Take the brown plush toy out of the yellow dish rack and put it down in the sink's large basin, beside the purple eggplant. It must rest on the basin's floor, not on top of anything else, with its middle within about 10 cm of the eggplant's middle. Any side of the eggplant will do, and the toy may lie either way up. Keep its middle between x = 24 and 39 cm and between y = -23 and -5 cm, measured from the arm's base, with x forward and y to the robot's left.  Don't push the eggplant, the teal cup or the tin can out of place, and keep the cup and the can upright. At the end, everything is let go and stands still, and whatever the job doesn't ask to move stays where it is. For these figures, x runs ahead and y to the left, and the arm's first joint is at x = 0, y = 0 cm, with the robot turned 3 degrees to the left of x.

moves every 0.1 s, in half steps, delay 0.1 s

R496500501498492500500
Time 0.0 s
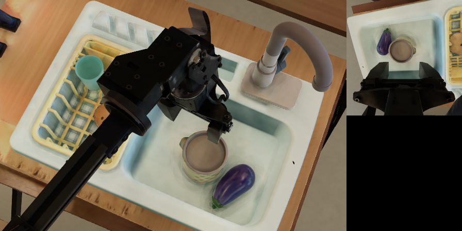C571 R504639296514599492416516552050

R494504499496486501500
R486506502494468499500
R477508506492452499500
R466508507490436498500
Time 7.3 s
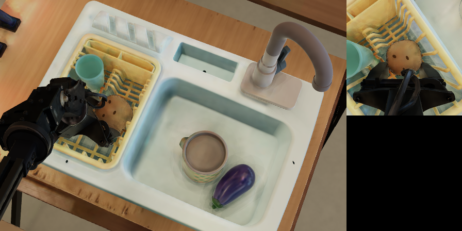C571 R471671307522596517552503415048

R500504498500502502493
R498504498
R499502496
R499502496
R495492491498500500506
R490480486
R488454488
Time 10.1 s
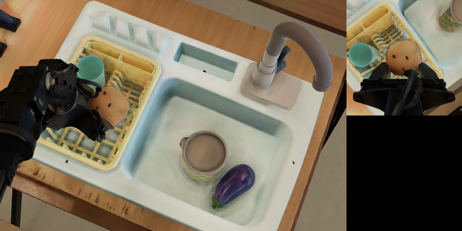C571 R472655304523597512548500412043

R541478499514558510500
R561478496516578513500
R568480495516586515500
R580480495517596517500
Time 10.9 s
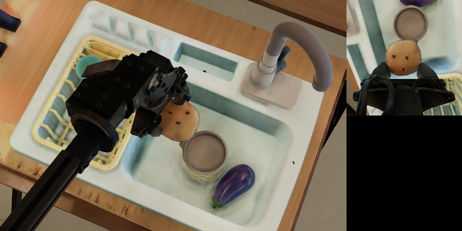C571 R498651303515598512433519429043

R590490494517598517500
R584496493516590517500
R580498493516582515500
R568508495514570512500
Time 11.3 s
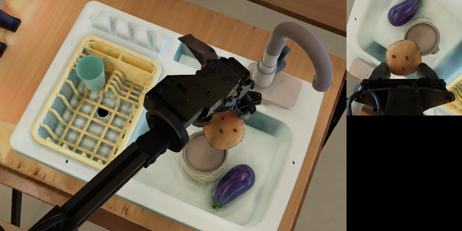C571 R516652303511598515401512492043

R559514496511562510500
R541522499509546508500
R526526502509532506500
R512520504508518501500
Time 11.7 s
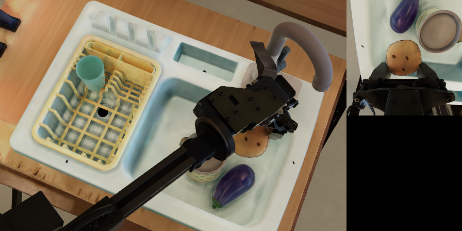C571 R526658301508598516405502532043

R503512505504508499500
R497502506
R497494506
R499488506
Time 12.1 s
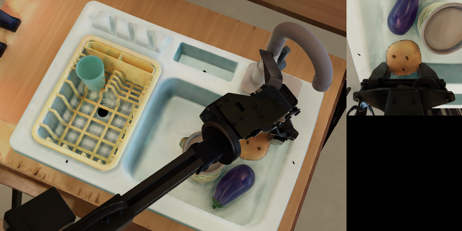C571 R527663301508598517408501538043

R499484506
R499484506
R499484506
R499484506
R499486504
R499490504
R499492504
R499492504
R497492504
R497492504
R499490504
R499490504
R499490504
R499492504
R499492504
R497504506
R492514509
R488526510
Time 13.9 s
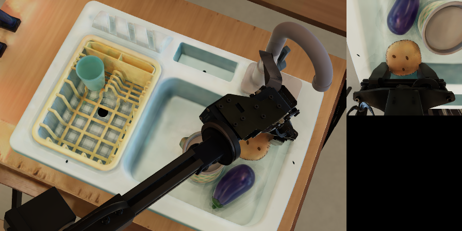C571 R527664302509598517408502539043

R488532512
R490526511
R488516512
R492504509
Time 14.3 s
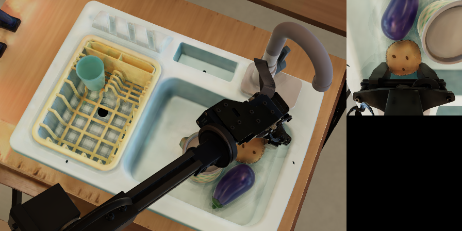C571 R527669302510598517409502540043

R495500507
R497496508
R495496507
R495496505
R497496506
R497496508
R497494508
R497496508
R497496508
R497494508
R497494508
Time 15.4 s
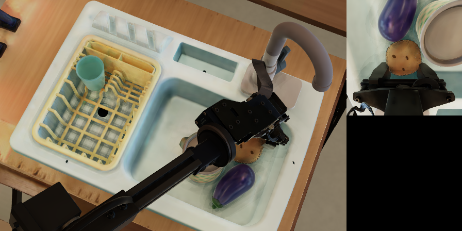C571 R526670302509598517408502540043

R497494508
R495502505502498498514
R495508505502498498507
R495510507
R494508511
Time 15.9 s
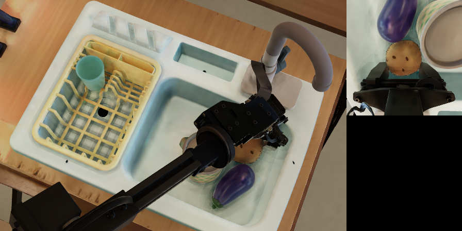C571 R526672302510598518409502541049

R496508513
R495506517
R497506520
R499504520
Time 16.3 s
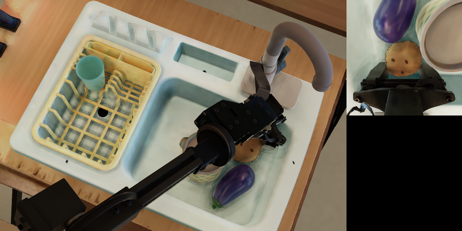C571 R526674303509598517409502541049

R497500516
R498498514
R498476514
R498456512
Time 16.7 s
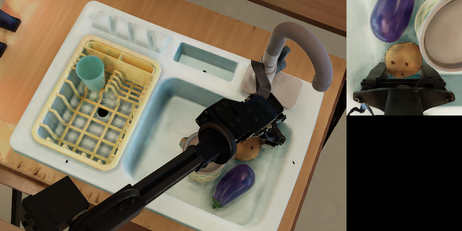C571 R526675304508598517409501542049

R496442512
R496438510503496496500
R498450512503496496500
R498472510503496496500
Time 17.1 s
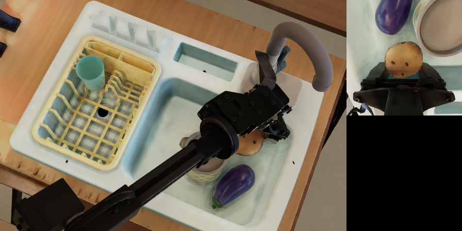C571 R526668304507598517409500541049

R496486510
R497486508
R497486508
R497486508
R497486508
R497486508
R497486508
R497486508
R497486508
R497486508
R497486508
R497498506
R498510502
R498522500
R499532496
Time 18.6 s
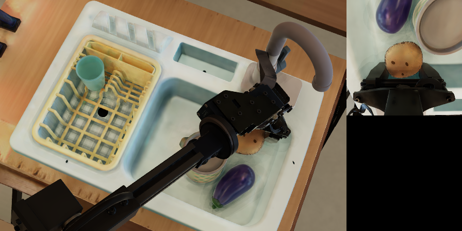C571 R526669304508598517409500541049

R499524496502498498482
R498516498502498500482
R500504500500498500489
R500498502500498498489
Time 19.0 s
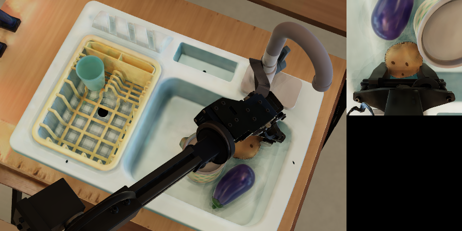C571 R526673304509598518408501540043

R499496504500498498489
R499496504
R500496502
R500496502
R500496502
R500496502
R500496502
R500496502
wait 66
R503496496498500502506
R503492492493500503500
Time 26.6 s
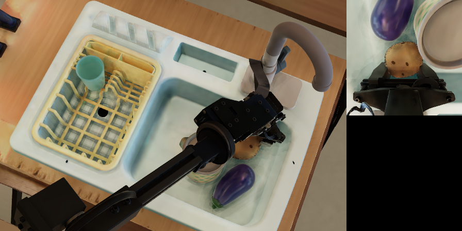C571 R526673304509598518408501540043

R500492490491500505500
R500494488489500506500
R500500488491500505500
R499504492493500503500
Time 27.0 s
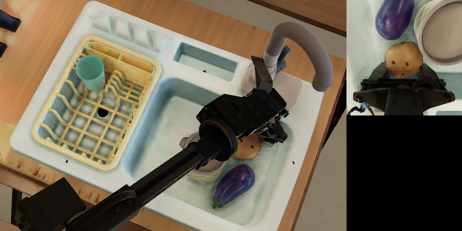C571 R526671303507599514408501539043

R497506493493500503500
R499504496
R497506504498498500514
R496508512500498500507
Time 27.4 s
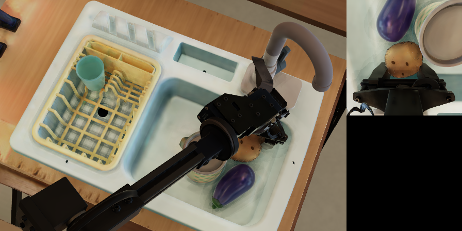C571 R525672302506599512408501539044

R497506508
R498504502
R498504500
hold
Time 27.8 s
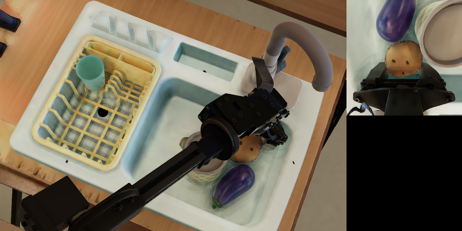C571 R526672302506599512408500539049

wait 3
R499500504498500502500
R499500504496500501500
R501504506
R499508506500498500500
R499506504
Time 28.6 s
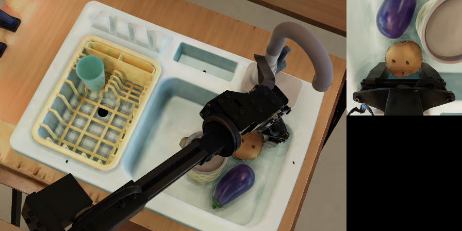C571 R526673304506599512408501540049

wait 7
R499494494
R498488486498502502500
R498488486500502500500
R498494488
R501494492
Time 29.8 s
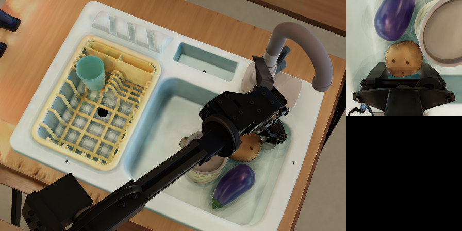C571 R525673303505599511408500540049

R501494494
R501502494
R501510496
R500508502
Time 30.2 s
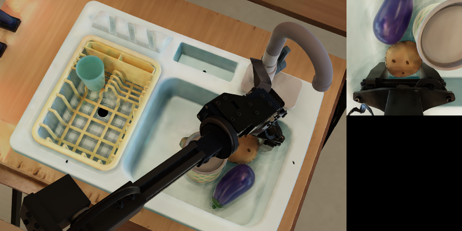C571 R525674302504599510408500539049

R497506504500498500500
R501502504
R506500503
R505504505
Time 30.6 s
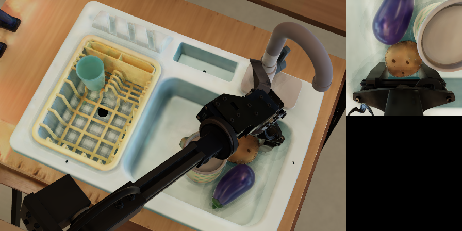C571 R525674302505599510408500540049

R505504505
R503506505
R501506504
R501506504
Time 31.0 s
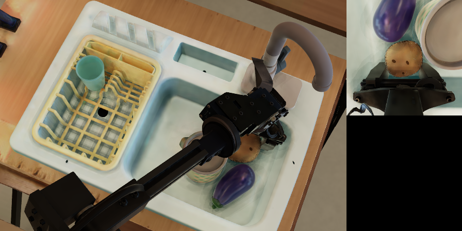C571 R526675303505599511408500540049

R503504509
R503504507
R501504506
R501504506
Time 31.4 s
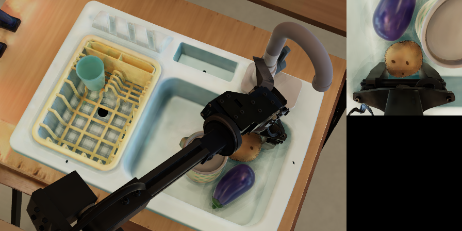C571 R526675304505599510408500540050

R501504504
R501504504
R501504504
R501504504
R499504504
R499502504
R499504504
R499504504
R499504504
R499504504
R499504504
R501502504
hold
R502496502
R502492502
R502484502
R502476502
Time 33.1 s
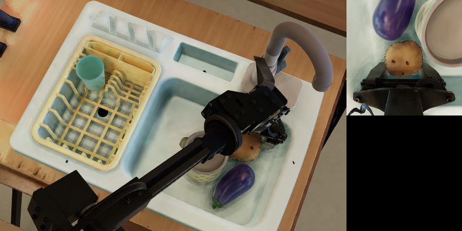C571 R526675304504599510408500540050

R502474502
R500472502
R500478502
R500482502
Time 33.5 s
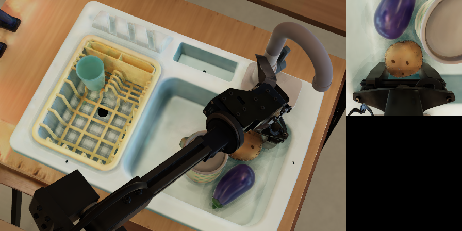C571 R526674304503600509408499540050

R500484502
R500484502
R500484502
R500484502
R500484502
R500484502
R500486502
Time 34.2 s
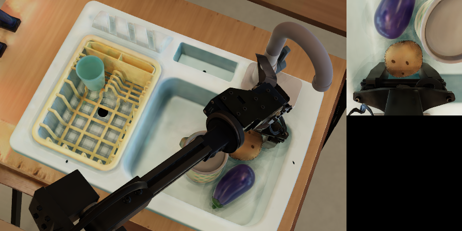C571 R526674304503600509408499540050

R500486502
R500484502
R500486502
R500484502
R502492498502502498489
R505500493503502496489
R502494488503502496493
R498488486
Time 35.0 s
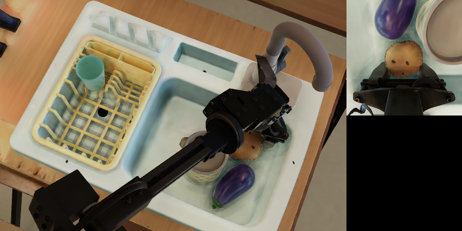C571 R526675303504600509408500540043

R499486484
R497486481
R499496484500502500506
R500504488
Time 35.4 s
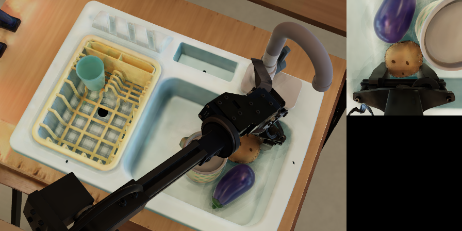C571 R525675303505599510408501539043

R502504488
R502502490
R501498492
R504496490
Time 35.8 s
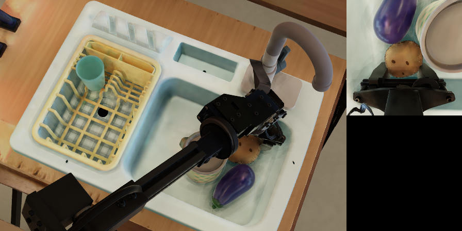C571 R526675303507599511408502539043

R501498494
R496498499498500502500
R500498500498500502514
R501500504497500504507
R501500504
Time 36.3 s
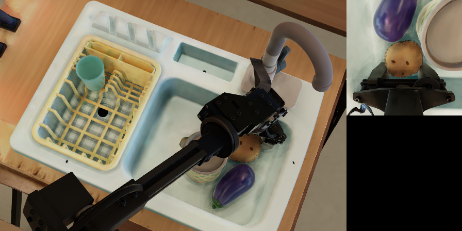C571 R526675303506599511408502539047

R501500506
R501500504
R501500504
R501492504
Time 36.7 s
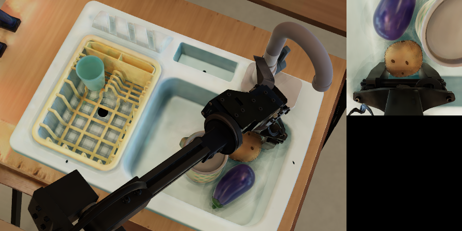C571 R526675304504599509408500540049

R501484504
R501470504
R501458504
R501456504
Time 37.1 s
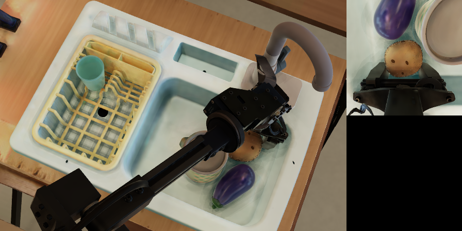C571 R526674304502600507408499540049

R499460504
R500468502
R500474502
R500478502
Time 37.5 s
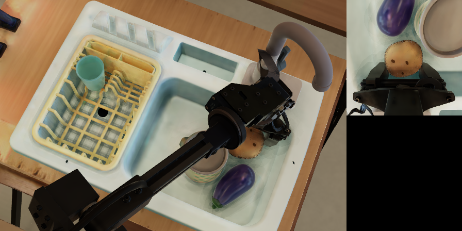C571 R526672304502600507408499540049

R500478502
R500480502
R500480502
R500480502
R500480502
R500480502
R500484502
R500490500
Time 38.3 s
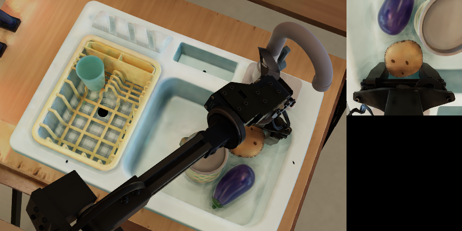C571 R526670304503600508408499540049

R500496500
hold
hold
hold
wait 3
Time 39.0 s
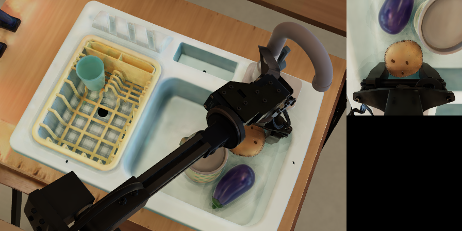C571 R526669304503600508408500540049

hold
R500498500500500500476
R498498500502502500476
R498502500500500500483
R500502498500500500483
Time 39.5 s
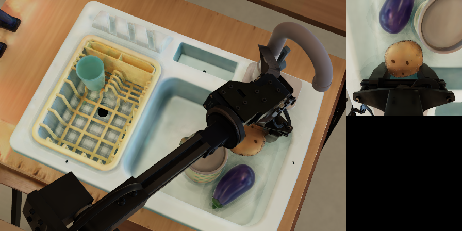C571 R526668304504600509408500540043

R500504498500500500483
R500504498500500500514
R500504498500500500508
R500504498500500500506
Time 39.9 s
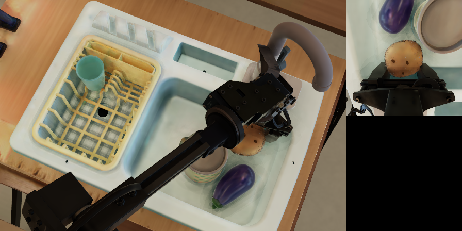C571 R526668304504600509408500539046

R500504498
R500504498
R500506498
R500506498498502502476
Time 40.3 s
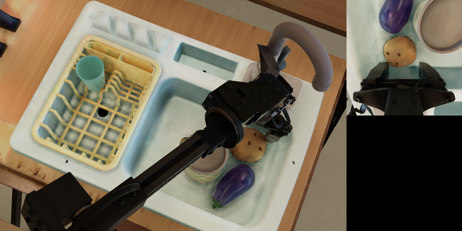C571 R526668304504600509408500539049

R502504498500502500475
R500504498500500502487
R500504498
R498504498
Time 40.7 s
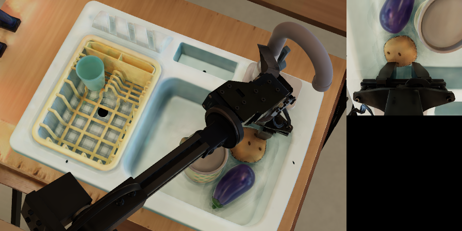C571 R526668304505600509408501539025

R498504498
R500504500
R500504500500500502525
R498504498500500502525
R500504498500502502513
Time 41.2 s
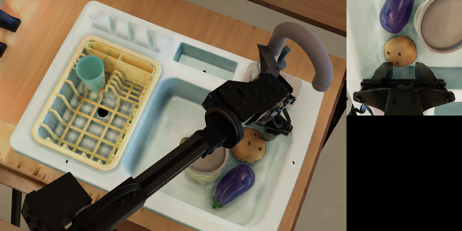C571 R526668304504600509408501539043

R500504500
R500504498
R500504498
hold
R500504498
R500504498
R500504498
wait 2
R499480496
R497456493502500498500
R488426488505500497500
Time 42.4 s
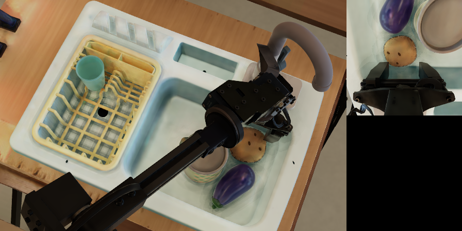C571 R526667304505599509408501539049

R481404479507502497500
R478418476
R476440474
R485472481
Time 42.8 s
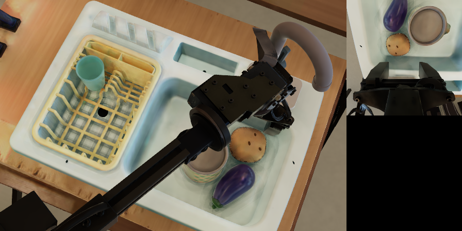C571 R523651302507599514408502539049

R494490487
R498502489
R498502489
R497502491
R497502491
R498502489
R497502491
R497502491
R497502491
R497502491
R497502491
R497502491
R497502491
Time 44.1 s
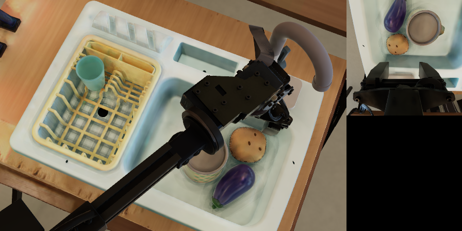C571 R522648301508599514408502539049

R499500494
R501500494
hold
hold
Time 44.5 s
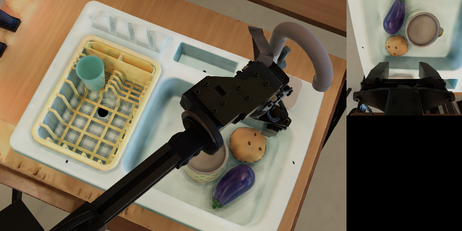C571 R521648301507599513408501539049

hold
hold
hold
hold
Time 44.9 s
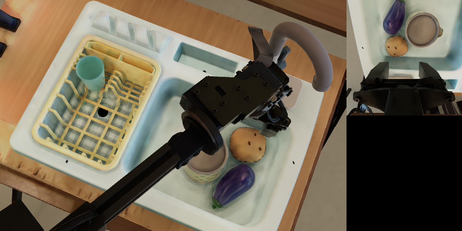C571 R521648301507599513408501539049

hold
hold
hold
hold
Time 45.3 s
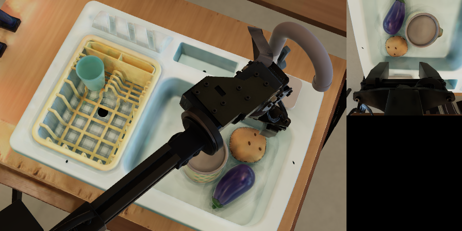C571 R521648300507599513408501539049

done
